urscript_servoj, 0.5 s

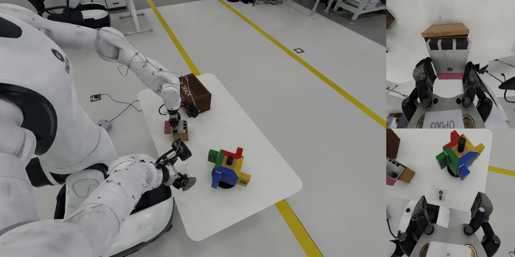R joints 22 -23 -73 -130 17 39 -20, 374 -264 217, 73 15 -67, 21 -98 1, 110. L joints 25 -78 6 -62 3 30 -64, 436 57 98, 0 -1 -100, -34 -94 1, 73. Camera 281 -559 865, 24 57 -78, 92 -39 0
servoj([0.3897, -0.3994, -1.2792, -2.2746, 0.2975, 0.6768, -0.3500]) # right
rq_move(22) # right
servoj([0.4405, -1.3606, 0.1077, -1.0858, 0.0446, 0.5302, -1.1209]) # left
rq_move(101) # left

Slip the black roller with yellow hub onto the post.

rq_move(21) # right
servoj([0.4443, -1.3592, 0.1074, -1.0872, 0.0466, 0.5305, -1.1200]) # left
rq_move(59) # left
